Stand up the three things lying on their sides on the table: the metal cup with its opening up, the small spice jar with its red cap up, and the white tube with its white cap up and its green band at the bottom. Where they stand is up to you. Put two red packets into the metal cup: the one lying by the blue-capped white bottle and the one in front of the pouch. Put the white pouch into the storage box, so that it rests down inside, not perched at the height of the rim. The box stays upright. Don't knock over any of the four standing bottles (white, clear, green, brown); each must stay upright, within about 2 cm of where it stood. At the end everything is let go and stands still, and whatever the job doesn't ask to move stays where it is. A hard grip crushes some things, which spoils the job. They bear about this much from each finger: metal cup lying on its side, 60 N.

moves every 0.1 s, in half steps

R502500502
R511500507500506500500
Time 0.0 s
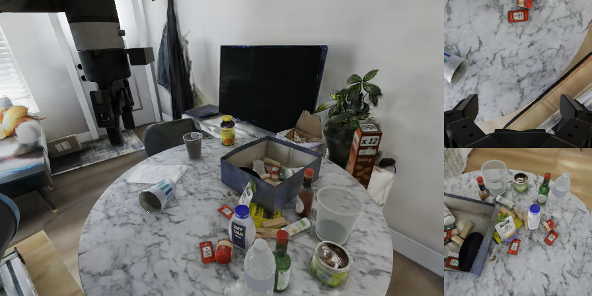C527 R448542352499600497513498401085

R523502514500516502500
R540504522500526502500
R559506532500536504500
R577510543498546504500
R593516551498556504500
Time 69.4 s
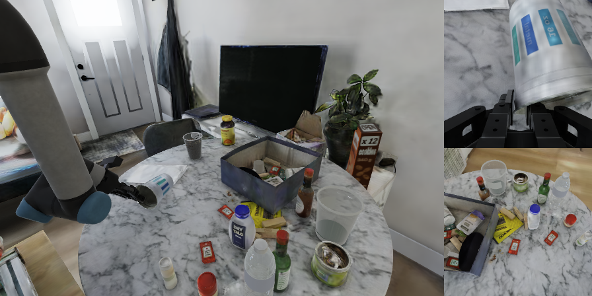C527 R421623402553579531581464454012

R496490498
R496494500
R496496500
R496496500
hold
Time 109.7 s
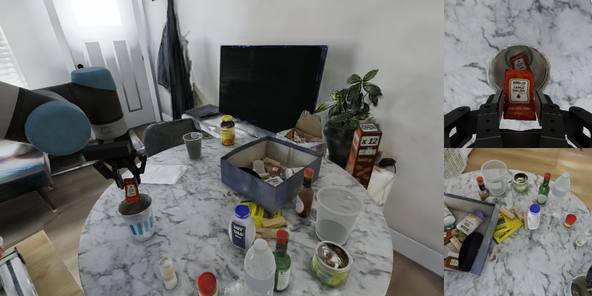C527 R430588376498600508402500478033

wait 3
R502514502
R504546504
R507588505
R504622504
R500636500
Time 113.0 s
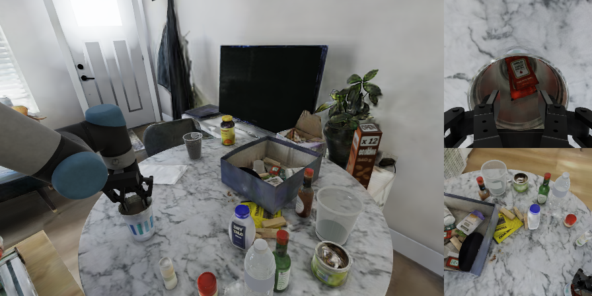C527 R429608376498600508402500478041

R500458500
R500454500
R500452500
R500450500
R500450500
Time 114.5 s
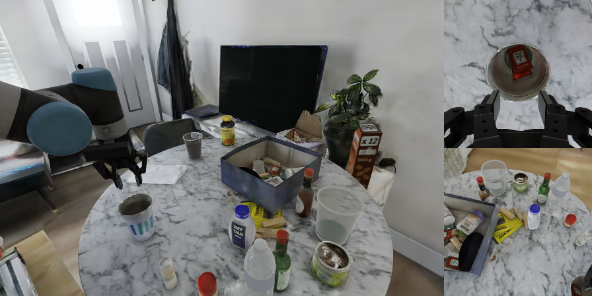C527 R429588376498600508402500478041

R500472500
R500484500
R500492500
hold
hold
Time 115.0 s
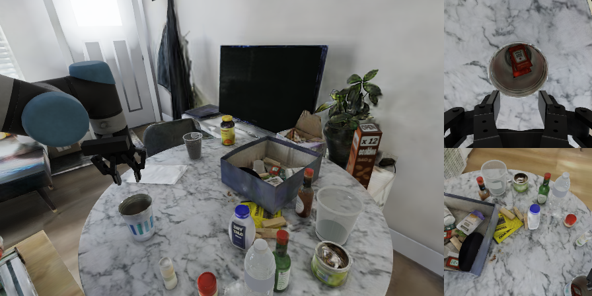C527 R429585376498600508402500478041

hold
hold
hold
hold
hold
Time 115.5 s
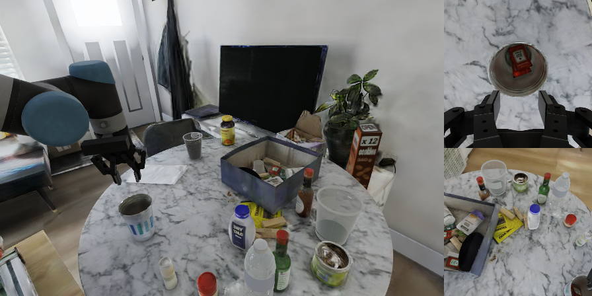C527 R429585376498600508402500478041

hold
hold
hold
hold
hold
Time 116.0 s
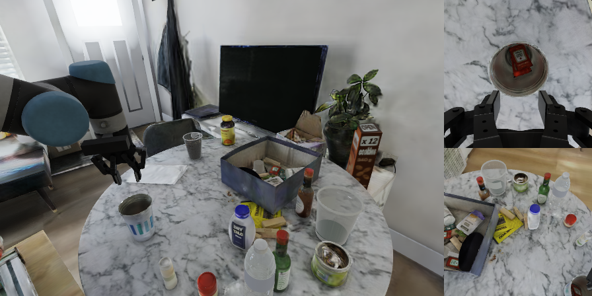C527 R430585376498600508402500478041

hold
hold
hold
hold
hold
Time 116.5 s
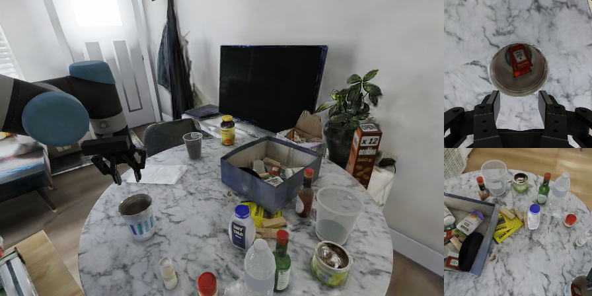C527 R430585376498600508402500478041

done
